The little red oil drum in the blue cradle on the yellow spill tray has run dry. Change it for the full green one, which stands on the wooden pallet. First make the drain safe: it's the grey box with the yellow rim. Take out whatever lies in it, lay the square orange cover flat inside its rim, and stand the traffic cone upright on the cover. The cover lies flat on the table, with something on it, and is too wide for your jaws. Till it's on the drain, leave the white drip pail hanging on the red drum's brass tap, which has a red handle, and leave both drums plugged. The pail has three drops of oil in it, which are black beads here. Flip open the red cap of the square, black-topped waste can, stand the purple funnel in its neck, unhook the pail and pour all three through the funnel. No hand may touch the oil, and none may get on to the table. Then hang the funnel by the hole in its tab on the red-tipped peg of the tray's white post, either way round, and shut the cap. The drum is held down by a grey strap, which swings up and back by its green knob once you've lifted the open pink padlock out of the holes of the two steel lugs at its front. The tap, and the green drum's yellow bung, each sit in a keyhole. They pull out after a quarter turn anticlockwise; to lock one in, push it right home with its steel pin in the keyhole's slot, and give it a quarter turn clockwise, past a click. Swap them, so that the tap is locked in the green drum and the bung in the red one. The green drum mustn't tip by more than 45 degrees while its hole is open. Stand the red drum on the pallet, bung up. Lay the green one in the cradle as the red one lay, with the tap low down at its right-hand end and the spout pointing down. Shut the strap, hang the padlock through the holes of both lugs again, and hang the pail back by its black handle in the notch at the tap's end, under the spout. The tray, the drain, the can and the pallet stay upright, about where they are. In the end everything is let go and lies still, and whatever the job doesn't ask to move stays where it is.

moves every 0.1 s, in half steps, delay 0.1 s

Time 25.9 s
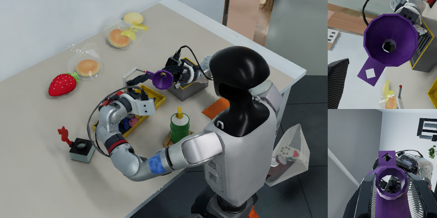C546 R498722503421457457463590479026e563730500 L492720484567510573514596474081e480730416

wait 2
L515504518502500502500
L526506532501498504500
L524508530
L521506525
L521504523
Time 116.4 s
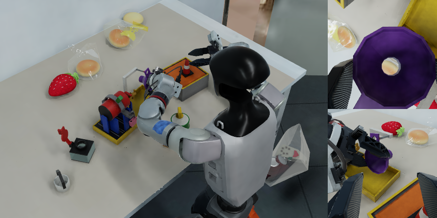C546 R522729531401515497497503600050e583741494 L489752526472566570465561429068e490717448

L488506510
L491506507
L491506507
L491504507
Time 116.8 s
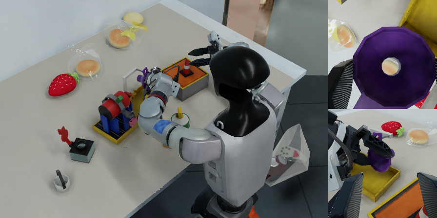C546 R522729531401515497497503600050e583741494 L487753527472566570465561429068e491717448

L489506508
L491504507
L491504507
L491506509
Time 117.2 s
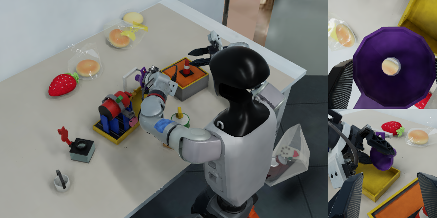C546 R522729531401515497497503600050e583741494 L485753529472566570465561429068e492717449

L488506510
L491506507
L495502503
L500502500
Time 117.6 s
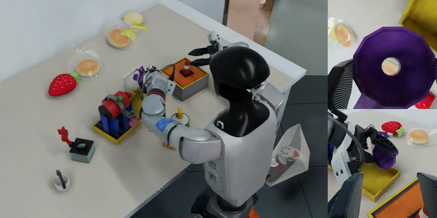C546 R522729531401515497497503600050e583741494 L483754530472566570465561429068e493716451

hold
hold
hold
L500502498500500498514
L500502500500500498513
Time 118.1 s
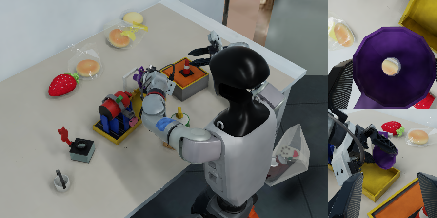C546 R522729531401515497497503600050e583741494 L483754530472566570465561429070e494716451

L502502500500500500509
hold
hold
hold
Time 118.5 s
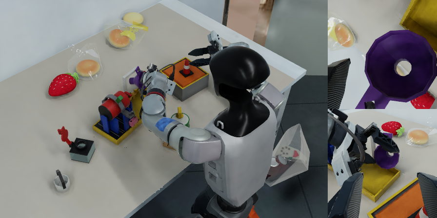C546 R522729531401515497497503600050e583741494 L483754530473566570466562429079e493716451

hold
hold
L507484479
L514466460
L532452450
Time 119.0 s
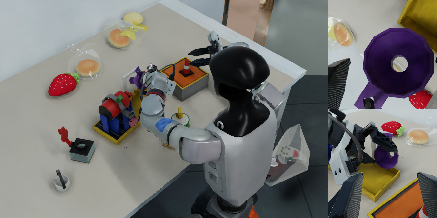C546 R522729531401515497497503600050e583741494 L483753528472566569466561428079e492716449

L532444450
L525460469
L516480486
L506490499
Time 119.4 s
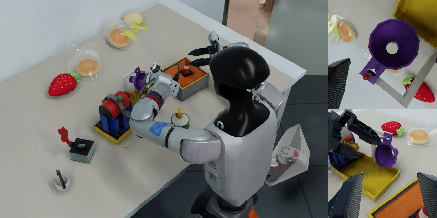C546 R522729531401515497497503600050e583741494 L487746520472567569465560428079e485714443

L498492502
L496494501
L496494501
L496494501
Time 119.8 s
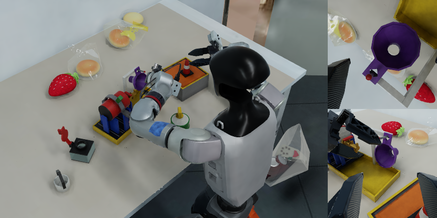C546 R522729531401515497497503600050e583741494 L487746520473567569465560428079e485714443

L498496502
hold
hold
hold
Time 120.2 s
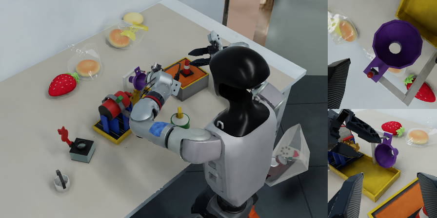C546 R522729531401515497497503600050e583741494 L487745521473566570466561429079e484714442

hold
L494496471504496484460
L490490442511494469460
L503490452510498473460
L513482453513500470469
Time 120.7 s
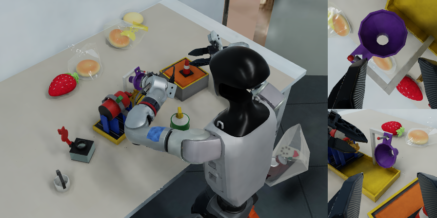C546 R522729531401515497497503600050e583741494 L483745513476567571476566429034e480716435

L510482445515500464481
L501488452510498471493
L509478455515500470500
L508478445515498466500
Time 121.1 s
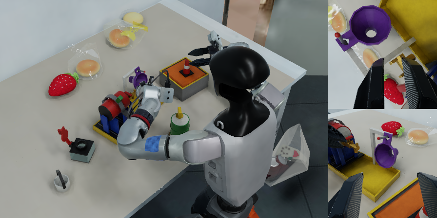C546 R522729531401515497497503600050e583741494 L483744505485565574488573433016e477718425

L503484452510498471500
L513480455513500470500
L506480444515498464500
L501486452512498473500
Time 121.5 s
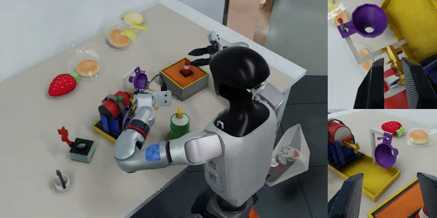C546 R522729531401515497497503600050e583741494 L481742493494562578508578438016e476719412

L506480458514498472500
L501478452517496466500
L487484437516488458500
L490474446520486459500
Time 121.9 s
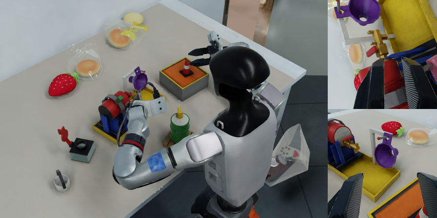C546 R522729531401515497497503600050e583741494 L479741485499558582523580444016e477718401

L482474457522480463500
L475476464521476465500
L472482474519472466500
L465484479517468468500e516510476
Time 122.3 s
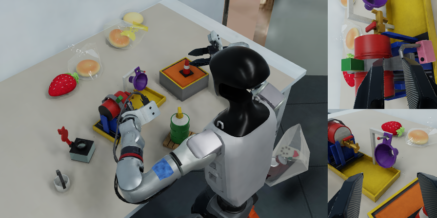C546 R522729531401515497497503600050e583741494 L474739477498549587547578458016e481716390

L458490486512464471500e512518486
L455494487512462473500
L455498489510462473500
L453504487508460473500
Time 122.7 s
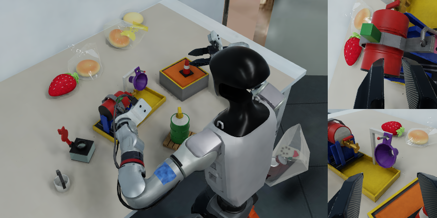C546 R522729531401515497497503600050e583741494 L467737474486542590566572477016e483718387

L453504487506460473500
L456506485506462473500
L458506486508462473500
L456508485508462473500
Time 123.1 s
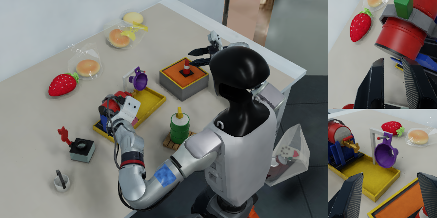C546 R522729531401515497497503600050e583741494 L458736473471540587579562498016e483721388

L454508485506460473500
L452510483506460473500
L454512483506460473500
L454514483506462473500
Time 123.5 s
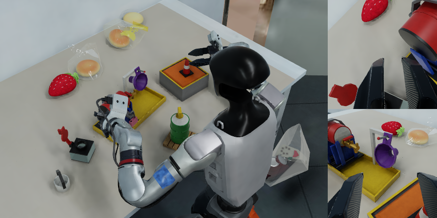C546 R522729531401515497497503600050e583741494 L450736471457541581585549521016e482725392

L456512485506462473500
L456512483504462472500
L456512483504462472500
L456514481504462472500
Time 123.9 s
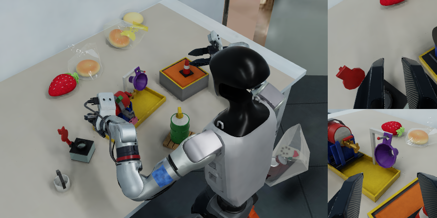C546 R522729531401515497497503600050e583741494 L440736469444544570583533546016e481729400

L458514484506462473500
L458514484506462473500
L458512486506462473500
L458512486504464472500
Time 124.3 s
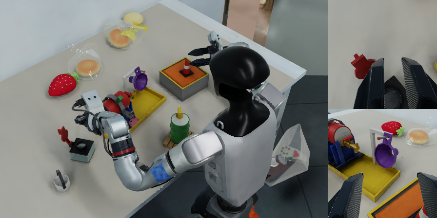C546 R522729531401515497497503600050e583741494 L433736467436549559574520564016e480730408

L462512486504466474500
L468512487503472478500
L477512493503478482500e492482515
L488508498499488490500e492484501
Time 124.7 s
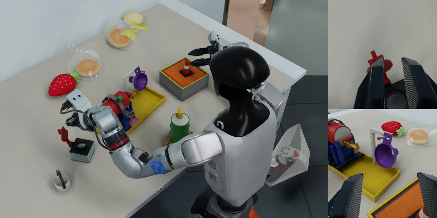C546 R522729531401515497497503600050e583741494 L425737465432557547560507579016e479729416

L493504505501492492500
L495502509501494494500
L489500504501490494500
L491502505503490492500
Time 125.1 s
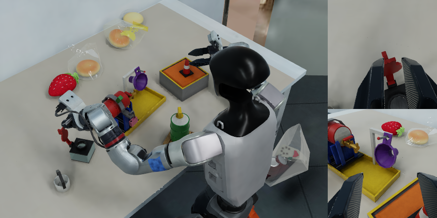C546 R522729531401515497497503600050e583741494 L422738463431560541553503585016e478726418

L489502504503490492500
L492500503503492494500
L495498505e494488497
L501498506e497492493
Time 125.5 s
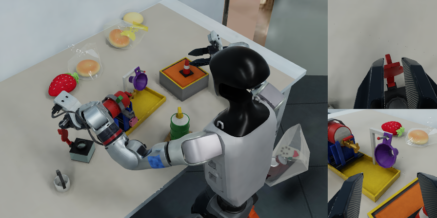C546 R522729531401515497497503600050e583741494 L419738462431563536546499589016e477724420

L506498511
L508498513498506502500
L506498511498506502500
L505498509
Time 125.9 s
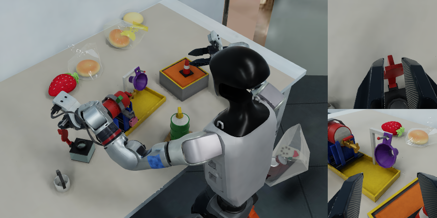C546 R522729531401515497497503600050e583741494 L420738463432563536547499588016e477724419

L503496505
L500496502
hold
hold
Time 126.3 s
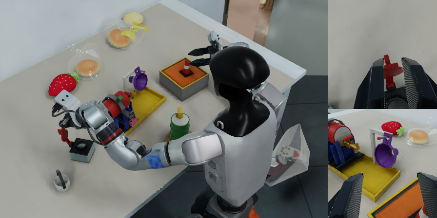C546 R522729531401515497497503600050e583741494 L420738464432563537548500588016e477723419

hold
L476516509500496502500
L455534518502494502500
L456532512500492502500
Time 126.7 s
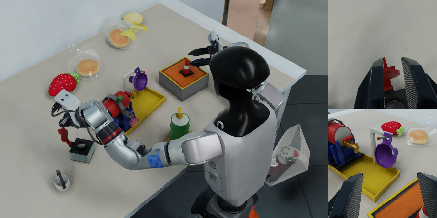C546 R522729531401515497497503600050e583741494 L417740466432562538548498588016e477723420

L469534502498494502500
L484530500
L492524501
L498522500
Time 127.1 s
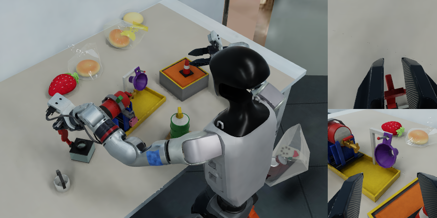C546 R522729531401515497497503600050e583741494 L413744467430562537545498589016e477722421

L506516499
L508510497
L529504492
L548502489
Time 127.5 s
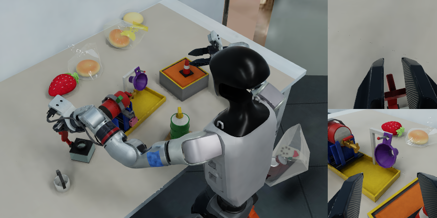C546 R522729531401515497497503600050e583741494 L414745466429561536545499589016e477724421

L567504488
L571514484
L569522484
L567534484
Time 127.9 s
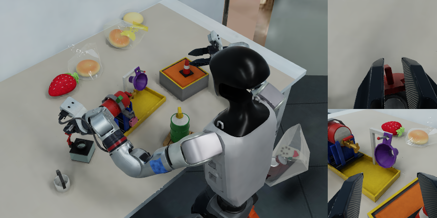C546 R522729531401515497497503600050e583741494 L425746463429561536545500589016e481732417

L559536484
L544532486
L527520492
L519518493
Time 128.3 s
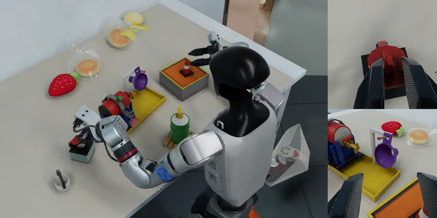C546 R522729531401515497497503600050e583741494 L433752461430562536546500589016e486740414

L517520492
L517524492
L511518494
L509516495
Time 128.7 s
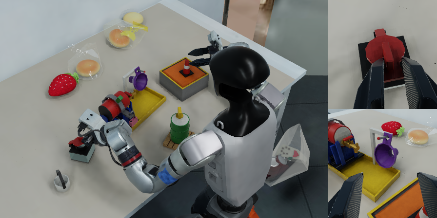C546 R522729531401515497497503600050e583741494 L436754460430561537546499589016e489742412

L509520495
L511524496
L509522495
L508518497
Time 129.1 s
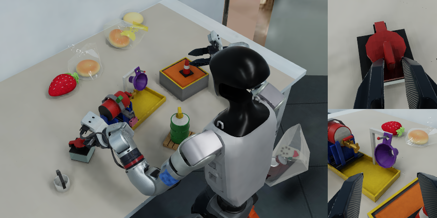C546 R522729531401515497497503600050e583741494 L437757460430561537546499589016e490744411

L507514497
L505512497
L503510496
L503508496
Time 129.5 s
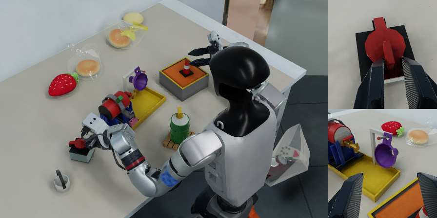C546 R522729531401515497497503600050e583741494 L438758460430561537546499589016e491744410

L503508496
L503508496
L503506496
L502506498
L502506498
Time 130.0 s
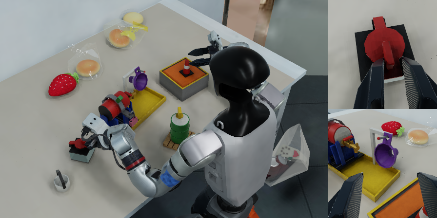C546 R522729531401515497497503600050e583741494 L438758460430561537546498589016e491744410

L502506498
L502506498
L502506498
L502504498
R481510479502492498488 L504484501500504500540
R462522458503486494488 L506462501502508500540
R451528446505482493493 L506446501504508501540
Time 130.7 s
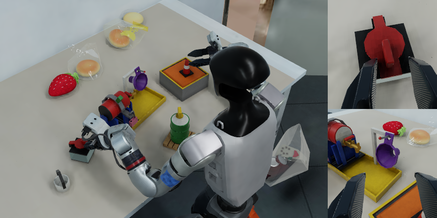C546 R521730529401516495495503600043e583741493 L438758459431562537547500588038e491744410

R450532442505480491500 L507440509513516508534
R448534442503480490500 L514452512517522511522
R448532442503480492500 L514458512516526513509
R448530442505480493500 L518456517519528511500e492486458
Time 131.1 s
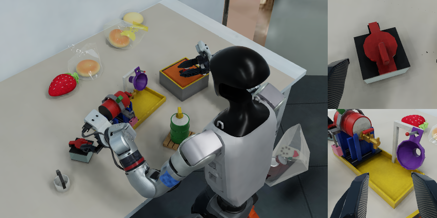C546 R512735519404521484484502599039e580743492 L441752460434559545555498584081e490743408

R446530440505478493500e482502497 L516456516518528513500e492484456
R448528442505480493500e482500499 L519458519519528511500
R446528440503478494500 L521458521519528511500
R446528440503478494500 L516456514518526513500
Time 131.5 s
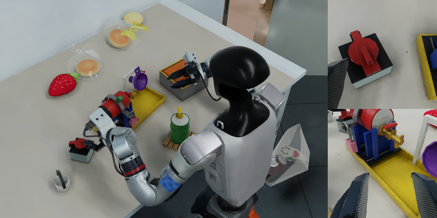C546 R504741509407526473472500596039e576744491 L445748462441553561569494572081e490741401

R448530442503480492500 L512456512518524513500
R448532442505480493500 L511454510520524513500
R446532440505480493500 L512452512520526513500
R448530442505480493500 L511452510520524515500
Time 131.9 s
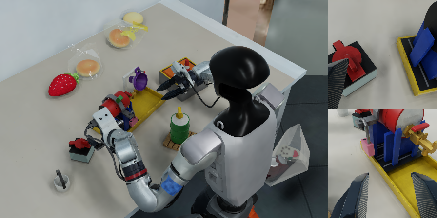C546 R495746499412530462461500592039e571744490 L449745463450546574580491559081e490740396

R450530444505480493500 L513452510520524515500
R448532440503480492500 L513452510520526515500
R450532442503480492500 L513452510518524515500
R467520463503488494500 L503462507512514512500
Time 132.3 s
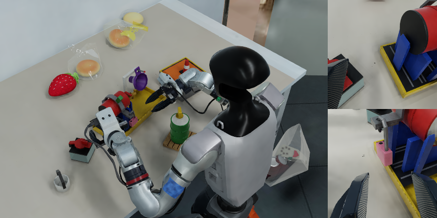C546 R486751489419534453450501587039e564744489 L453741465461537585589489545081e491738391

R485510482502494498500 L507458507516520513500
R495500493 L515452508520530515500
R495494493 L517448507522532517500
R495496493 L515450508520528517500
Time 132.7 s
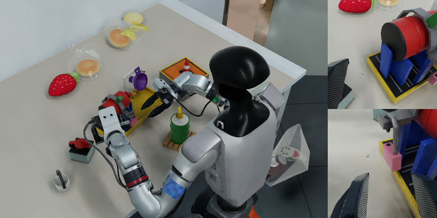C546 R484753487421536451447501585039e561743488 L456737466474528592595490530081e492737388

R495496493 L511456506518524515500
R497496495 L504466503512514512500
R496496497 L504472503511512510500
L506474503509512509500
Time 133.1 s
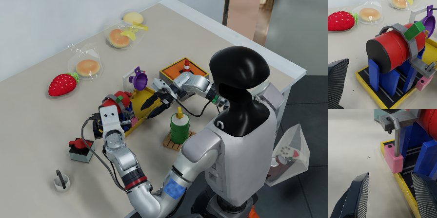C546 R483753486421536450447501585039e561743488 L459732468485519597598493516081e492736387

L506472503511514510500
L506470503510514512500
L506470503510514512500
L502472502509510509500
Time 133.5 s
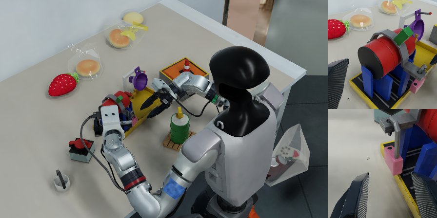C546 R483753486421536450447500585039e561743488 L461730468493515599600495507081e492736387

L498478500507506507500
L496482499505502507500
L496482499503500507500
L496484499503498505500
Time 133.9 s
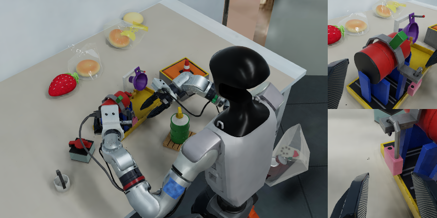C546 R483753486421536450447500585039e561743488 L462729469497513599600496504081e491736388

L496484499
L496484499
L496488499
L498492500
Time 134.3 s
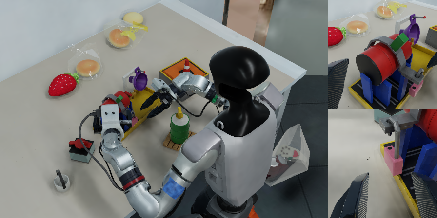C546 R483753486421536450447500585039e561743488 L461728468496512599600498504081e491736388

L500496500
hold
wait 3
R487514494
R477524489
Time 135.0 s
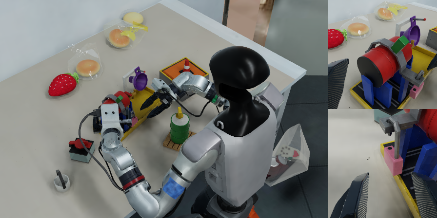C546 R483753486421536450447500585039e560743488 L461728468496511599600498504081e491736388

R479526489
R481520489
R481516489
R481514489
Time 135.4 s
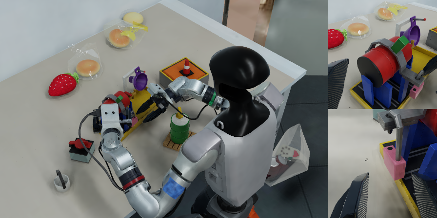C546 R479757484421536450447500585039e558743486 L461728468496511599600498504081e491736388

R487510492
R491508495
R489508492
R487508490
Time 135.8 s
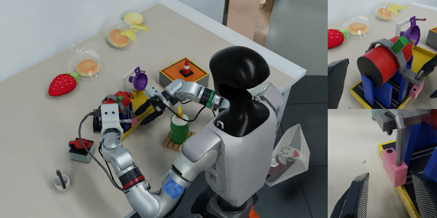C546 R477759483421536451447500585039e556743486 L461728468496511599600498504081e491736388

R487508492
R489506492
R493504495
hold
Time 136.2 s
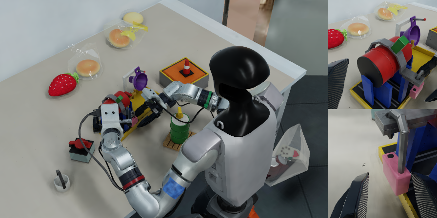C546 R475760481421536451447500585039e554742485 L461728468496511599600498504081e491736388

hold
hold
hold
R500498498498498500468
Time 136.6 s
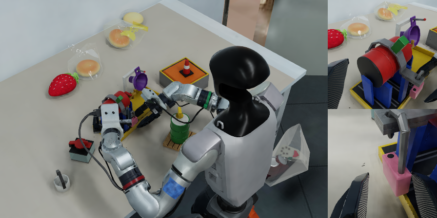C546 R474760481421536451447500585039e554742485 L461728468496511599600498504081e491736388

R500498500498498500468
R500498500498500500481
R500500500498500500494
R500500500498502500495
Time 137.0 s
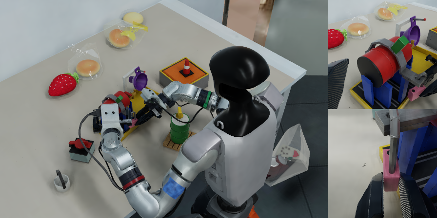C546 R474760481422537450446501584013e554742485 L461728468496511599600498504081e491736388

R500498500500500500495
hold
hold
hold
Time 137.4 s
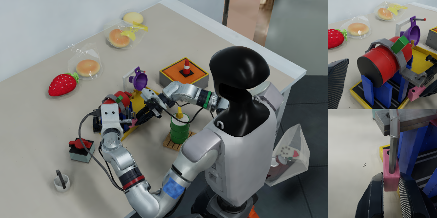C546 R474760481422537450447501585013e554742485 L461728468496511599600498504081e491736388

hold
R500486500
R500474500
R500466500
R500466500
R500476500
